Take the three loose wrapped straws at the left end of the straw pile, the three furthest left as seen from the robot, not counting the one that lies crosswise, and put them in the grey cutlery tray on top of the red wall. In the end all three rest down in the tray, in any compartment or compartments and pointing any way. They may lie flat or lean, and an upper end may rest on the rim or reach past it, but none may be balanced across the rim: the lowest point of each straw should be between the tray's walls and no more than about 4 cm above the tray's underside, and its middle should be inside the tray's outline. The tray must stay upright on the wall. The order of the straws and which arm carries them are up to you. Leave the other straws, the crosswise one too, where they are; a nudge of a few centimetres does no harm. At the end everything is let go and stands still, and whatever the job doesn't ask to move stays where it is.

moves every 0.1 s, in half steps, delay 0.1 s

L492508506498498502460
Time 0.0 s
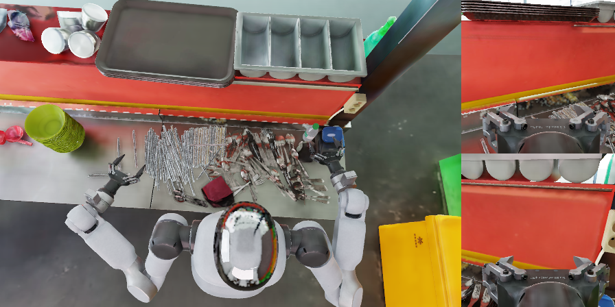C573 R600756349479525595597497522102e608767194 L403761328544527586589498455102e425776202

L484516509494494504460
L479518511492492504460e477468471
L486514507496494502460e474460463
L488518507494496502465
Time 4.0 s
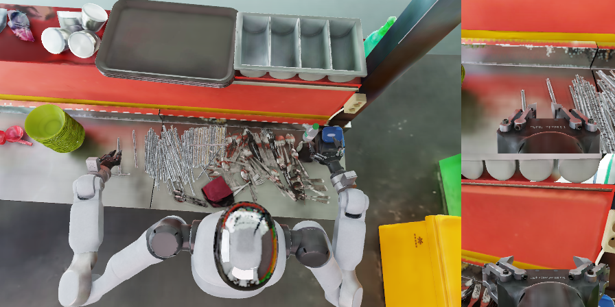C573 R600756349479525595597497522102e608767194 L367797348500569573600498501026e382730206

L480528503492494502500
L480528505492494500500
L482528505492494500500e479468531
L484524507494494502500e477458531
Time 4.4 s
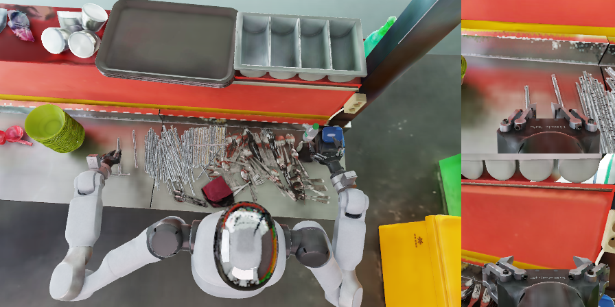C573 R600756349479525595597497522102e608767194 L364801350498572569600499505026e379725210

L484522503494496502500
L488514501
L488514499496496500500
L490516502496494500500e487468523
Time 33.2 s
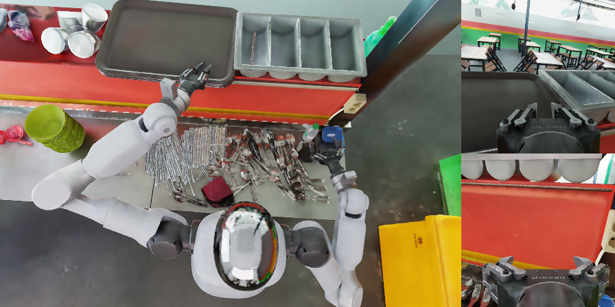C573 R600756349479525595597497522102e608768194 L482693396542527586590485460025e377684278

L487506485
L487508485
L483510483
L479512483
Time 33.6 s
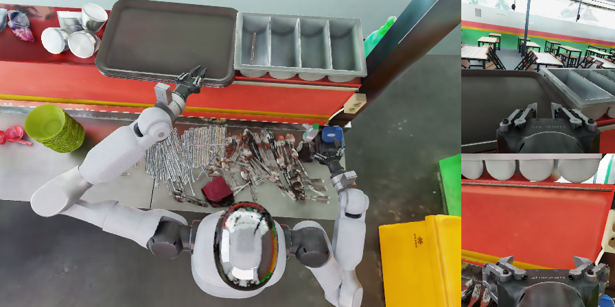C573 R600756349479525595597497522102e608768194 L478694392543527586590485460025e374689273

L479512483
L479512483
L479510483502500500500
L479510481
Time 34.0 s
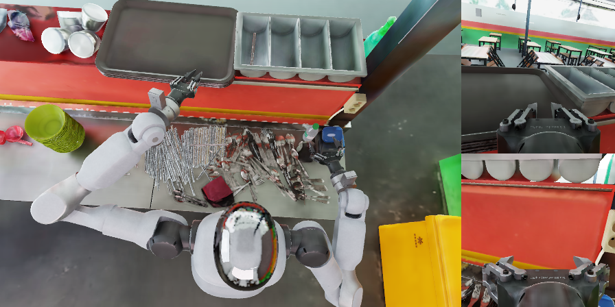C573 R600756349479525595597497522102e608768194 L473696390542527587590485460025e372694269

L487510485
L487510487
L483514487
L479516487
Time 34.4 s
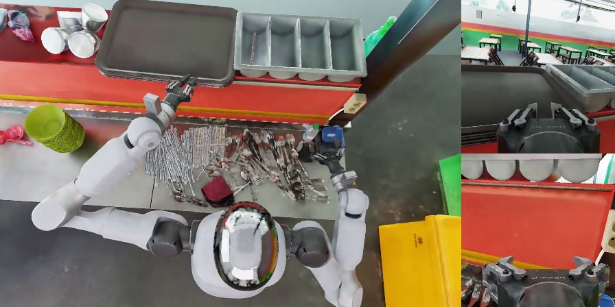C573 R600756349479525595597497522102e608768194 L470698387542526587590485460025e370699264

L479516485
L479516485498498500500
L481516485
L481514485
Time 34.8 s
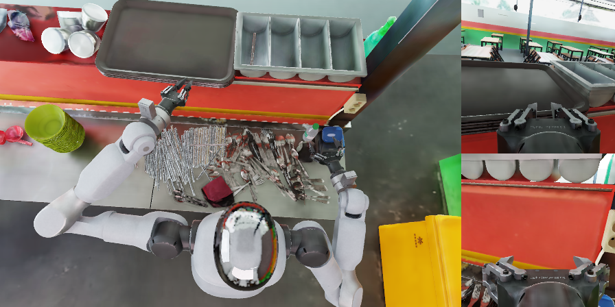C573 R600756349479525595597497522102e608768194 L465701384542527587591485461025e369706259

L484510489
L486510491
L482514489500498502500
L478518489
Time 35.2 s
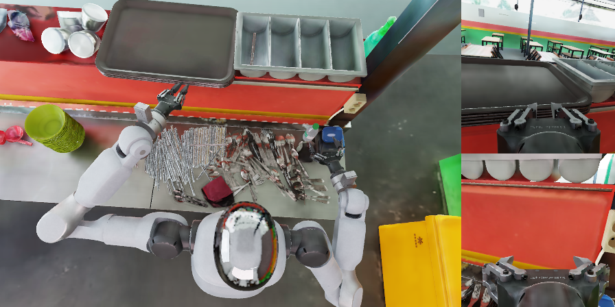C573 R600756349479525595597497522102e608768194 L461703382541527587591485461025e369710256

L480520489498498502500
L480520489
L480520489
L480520489498498502500
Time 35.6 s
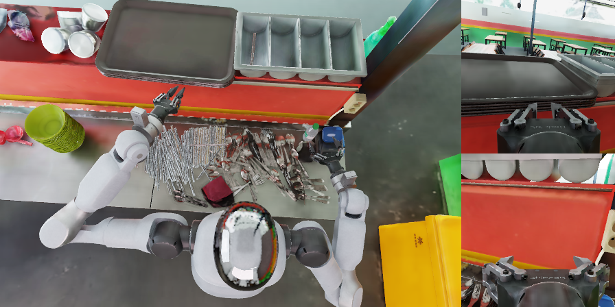C573 R600756349479525595597497522102e608768194 L456707380540528587592486463025e369716251

L486516491
L486514493
L482520493498498502500
L480524493
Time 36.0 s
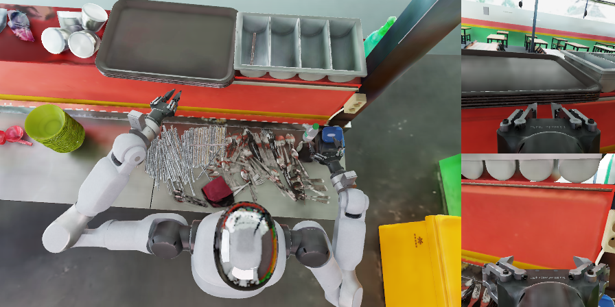C573 R600756349479525595597497522102e608768194 L453710379538529588592486464025e369719248

L482522493496498502500
L480524493
L480522493498498502500
L480524493496496502500e501502476
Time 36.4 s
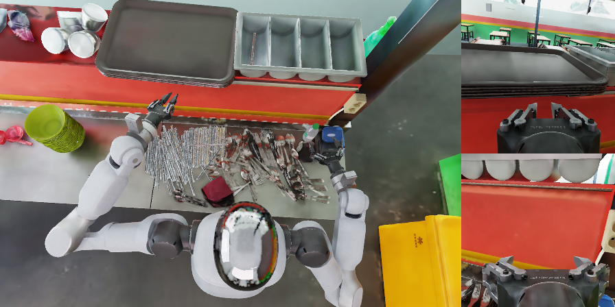C573 R600756349479525595597497522102e608768194 L449714377537531588593487466025e369722245

L488518493e499492482
L488516495
L484522497498498502500
L482526497496496502500
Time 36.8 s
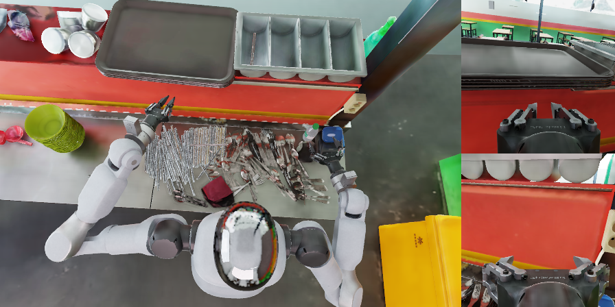C573 R600756349479525595597497522102e608768194 L446718377535533588594487468025e370723241

L482528495496496502500
L482528495496498502500e501492480
L484528495496498502500e499486480
L480524497496496502500
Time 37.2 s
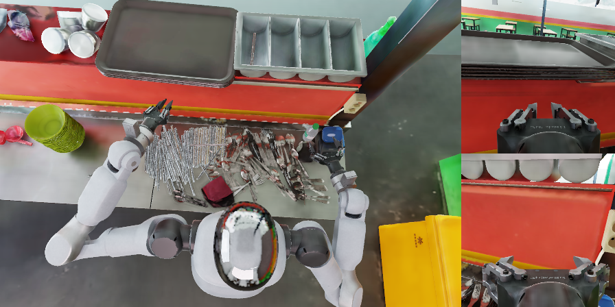C573 R600756349479525595597497522102e608768194 L442723376532536588595487470025e370723237

L486518497
L486518499498498502500
L484524499496498502500
L480528497494496502500e499482484
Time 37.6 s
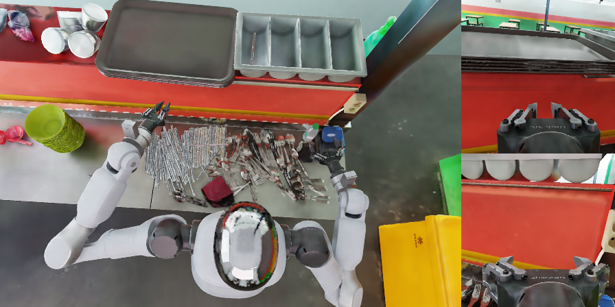C573 R600756349479525595597497522102e608768194 L440726375531537587595488472025e370723235

L478528497496496502500e499478482
L480524499496496502500
L480526499496496502500
L480524499496496502500
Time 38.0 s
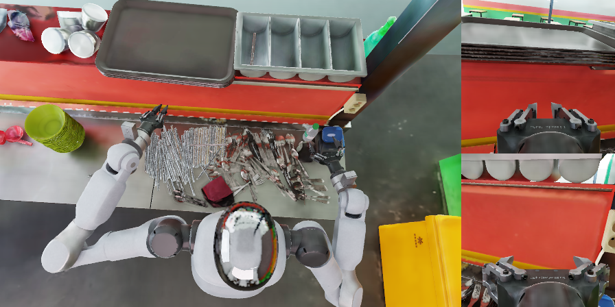C573 R600756349479525595597497522102e608768194 L436731375528540587596489474025e370720232

L484520497
L484520499496498502500e501480488
L482526499496496502500e499476488
L480526499496496502500
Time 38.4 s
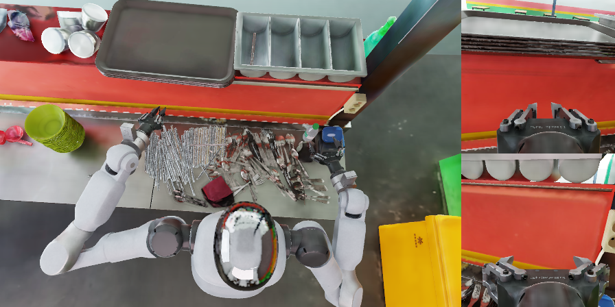C573 R600756349479525595597497522102e608768194 L433736374526543587597489477025e371719230

L478526497496496502500
L478526497496496502500
L480528497496496502500
L480528499496496502500e500476492
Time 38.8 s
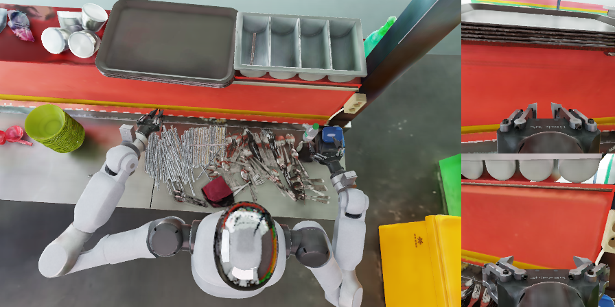C573 R600756349479525595597497522102e608768194 L429740374523545586597490479025e371717229

L484520499e498472492
L484518499496498502500
L482522499
L478526497496496502500
